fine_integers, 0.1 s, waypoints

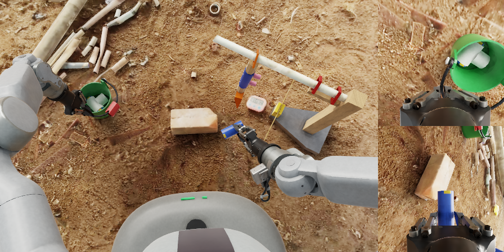R 405 -134 236, 59 36 -72, 60 40 69, 33. L 495 371 132, -16 -33 -93, 97 -22 -8, 6. Camera 148 25 1255, 26 0 -97, -2 -100 0
40484,-13389,23633,12423,22933,9081,3255,49545,37092,13246,22783,18536,-5018,589

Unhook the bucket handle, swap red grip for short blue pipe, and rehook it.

40489,-13404,23639,12390,22936,9085,0,49545,37092,14746,22778,18581,-4936,0
